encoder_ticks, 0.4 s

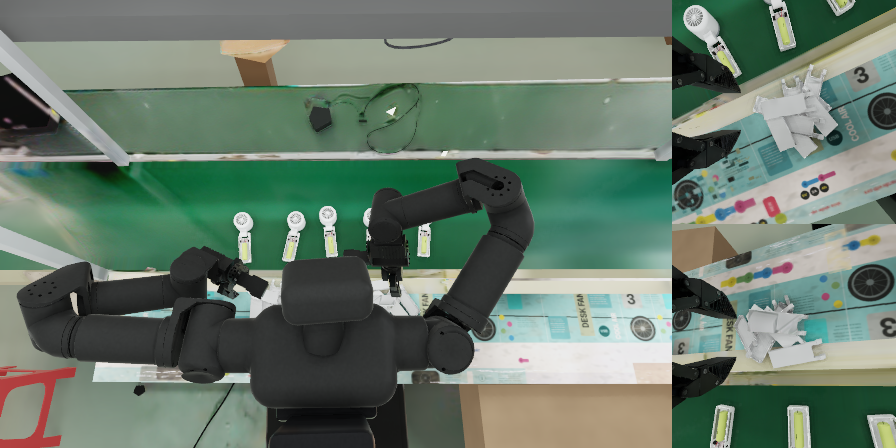R joints 71 -146 -56 -131 -116 72 -20, 191 -197 136, -21 -21 -96, 98 -10 -19, 52. L joints 16 99 -21 -162 -14 49 -59, 186 270 139, -2 -1 -100, -91 42 1, 52. Camera -36 -31 1323, 33 1 -94, 0 -100 -1
2861,389,1416,553,728,2869,1825,52,2227,3177,1807,210,1887,2607,1375,52

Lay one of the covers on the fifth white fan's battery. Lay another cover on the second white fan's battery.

2894,127,1443,761,562,2850,1824,51,2256,3210,1832,250,1840,2443,1363,52
